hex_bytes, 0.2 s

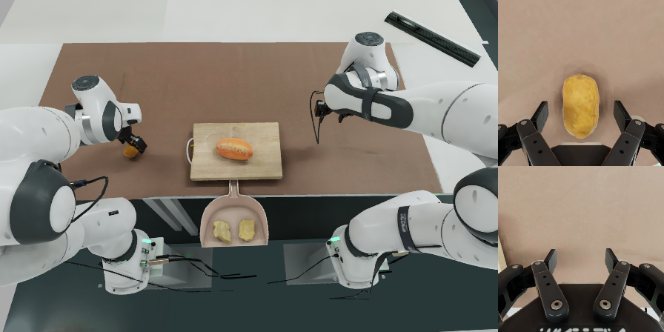R 310 794 567, 1 100 0, 100 -1 3, 68. L -418 894 504, 0 100 0, 88 0 -48, 86. Camera 920, 2 90 43, 100 -2 0

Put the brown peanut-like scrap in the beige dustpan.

8008008008008008003987FE7FF8068077FE7F87F2
